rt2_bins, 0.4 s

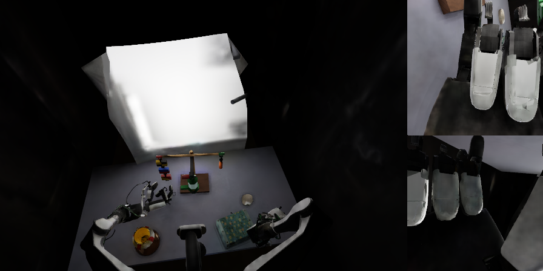R 289 -369 43, 63 19 -75, -31 95 -2, 70, tips 41 115 69, 43 18 77, 27 72 3, 40 72 -13, 54 69 -27. L 521 168 88, 92 -27 -27, -28 -96 -1, 65, tips 28 -109 70, 25 -18 73, 28 -67 7, 43 -64 -4, 59 -60 -15. Camera -71 -33 1175, 65 -4 -76, -9 -100 -3

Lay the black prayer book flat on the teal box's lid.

0 125 128 125 132 126 122 46 128 128 128 128 128 128 128 128 128 128 128 128 128 128 128 128 128 128 128 128 128 60 128 128 128 128 128 128 128 128 128 128 128 128 128 128 128
